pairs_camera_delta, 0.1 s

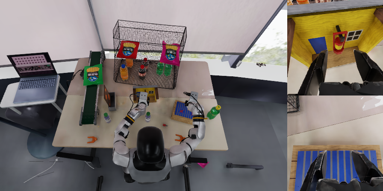R 332 57 1165, 15 -5 99, 96 24 -14, 42. L 8 12 1188, 14 -50 86, 99 13 -8, 45. Camera 1126, 2 -51 -86

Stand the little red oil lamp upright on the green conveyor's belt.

R: position x=+0 y=+0 z=+0 rotation rx=+0.0 ry=-0.1 rz=+0.0 grip=+1 | L: position x=-2 y=+2 z=+6 rotation rx=+0.6 ry=-0.3 rz=+0.5 grip=+1
